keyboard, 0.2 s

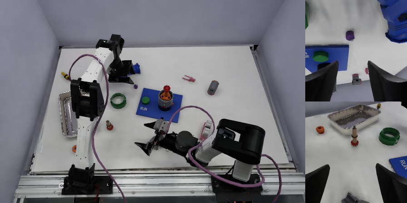R -39 858 335, -91 0 41, 41 -1 91, 85. L -101 884 639, 19 98 10, 8 -12 99, 54. Camera 969, 0 87 50, 100 -1 0

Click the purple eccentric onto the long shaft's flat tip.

L> d2 f1 w5 k1 q2
